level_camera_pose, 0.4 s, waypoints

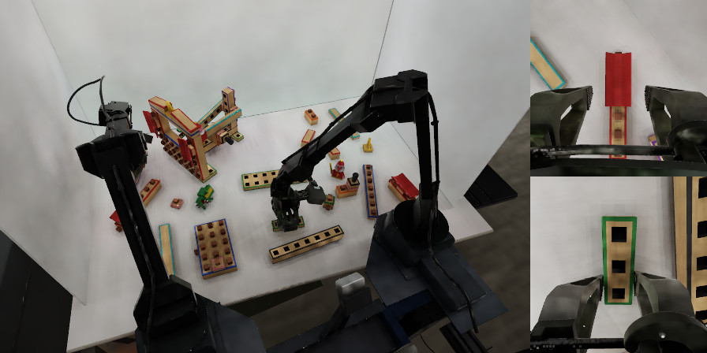R 46 790 487, 0 100 0, 18 0 -98, 31. L -419 681 555, -18 89 -43, -93 -1 37, 56. Camera 828, -1 76 65, 100 1 0
R512697372500600500518500402031 L395670389482589457407499537056

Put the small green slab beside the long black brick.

R511699370499600501518501402000 L396670389481589458407498538056
